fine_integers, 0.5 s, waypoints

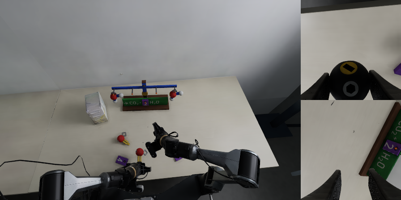R 236 -76 176, 59 15 -79, 69 41 60, 35. L 105 45 69, 36 -24 -90, 13 97 -21, 49. Camera -87 -25 983, 56 -3 -83, -9 -100 -3
23611,-7641,17556,13571,22292,6391,3525,10458,4515,6948,1247,27403,-3273,4921

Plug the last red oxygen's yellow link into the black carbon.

26255,-4477,16510,19937,20394,5412,3442,7906,392,9320,2694,26996,-4477,644
